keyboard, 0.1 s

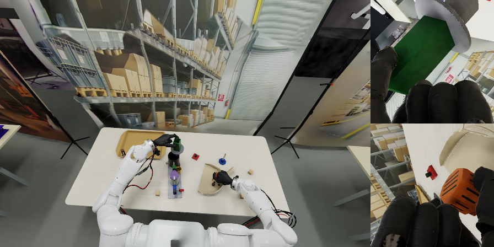R 287 1164 517, -17 90 40, 86 33 -39, 45, tips 4 -108 208, 9 -167 202, -3 -123 128, 10 -123 116, 29 -121 107. L -28 898 612, 95 17 -24, 25 0 97, 39, tips -9 119 223, -8 166 206, -14 122 126, 0 125 114, 14 123 106. Camera 1255, 2 75 66, 100 -3 0

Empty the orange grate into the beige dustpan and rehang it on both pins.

R> d2 r2 w1 k3 e2 j2 x6 L> x8
